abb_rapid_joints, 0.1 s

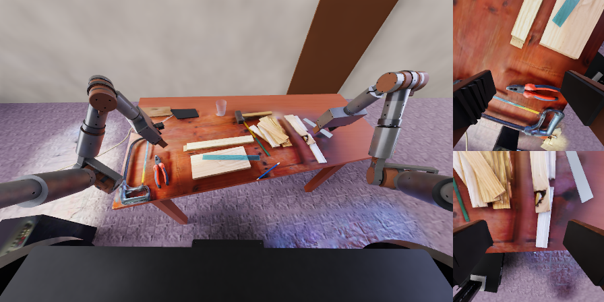R joints -59 60 108 -107 31 127 -5, 655 -454 185, 29 5 -95, 18 -98 0, 72. L joints -125 -75 115 -120 -41 124 -5, 591 306 186, 15 -20 -97, -82 -57 -1, 72. Torso joints 565. Base. Head 0 53. Camera 155 -1 678, 60 1 -80, 1 -100 -1
T_ROB_R: MoveAbsJ [-59.3,59.5,108.4,-106.7,31.0,126.7,-4.9], vmax, fine, tool0;
T_ROB_R: g_MoveTo 72.0;
T_ROB_L: MoveAbsJ [-124.7,-75.1,114.8,-119.9,-41.2,124.3,-4.9], vmax, fine, tool0;
T_ROB_L: g_MoveTo 71.8;
Set_torso [565.0];
Set_base [0.0,0.0,0.0];
Set_head [0.0,53.2];

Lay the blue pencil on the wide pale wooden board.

Set_base [10.2,2.3,-0.1];
